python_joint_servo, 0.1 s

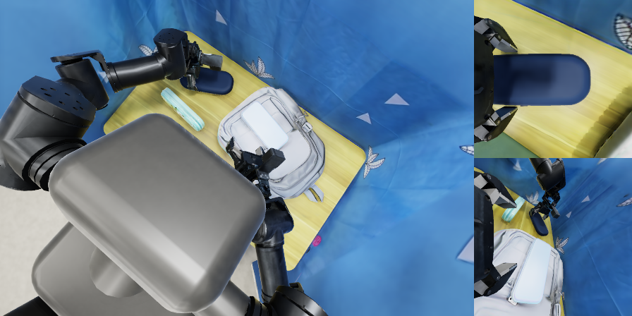R joints 20 -29 37 -129 -50 26 -20, 274 34 175, 60 64 -48, 38 -76 -53, 107. L joints -14 45 -37 -86 -21 47 -62, 386 381 20, 3 -5 -100, -88 -48 0, 107. Camera 138 -40 893, 10 8 -99, 64 -77 0
right.servo_j([0.356, -0.512, 0.645, -2.254, -0.868, 0.457, -0.357])
right.gripper.move(0.107)
left.servo_j([-0.242, 0.789, -0.639, -1.496, -0.359, 0.827, -1.075])
left.gripper.move(0.107)

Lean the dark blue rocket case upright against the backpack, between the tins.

right.gripper.move(0.106)
left.servo_j([-0.245, 0.777, -0.642, -1.471, -0.359, 0.813, -1.065])
